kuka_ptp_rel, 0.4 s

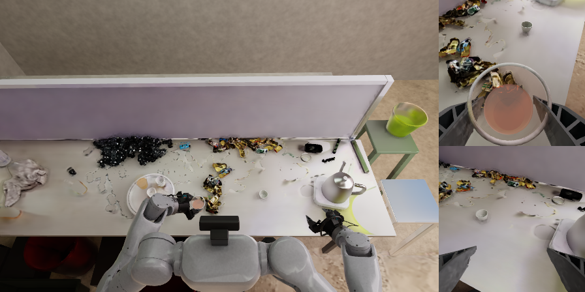R joints 6 50 -32 -119 50 7 34, 249 -417 205, 76 27 -59, 35 -94 2, 82. L joints 109 -51 -90 -125 -1 40 -55, 314 116 143, 35 -62 -70, -88 -48 0, 58. Camera -171 -14 1333, 57 2 -82, 1 -100 -2

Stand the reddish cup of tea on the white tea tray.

L: PTP_REL {A1 5.58, A2 0.25, A3 -9.15, A4 1.55, A5 -2.55, A6 -2.68, A7 -1.13}
L: GRIP(56.2)
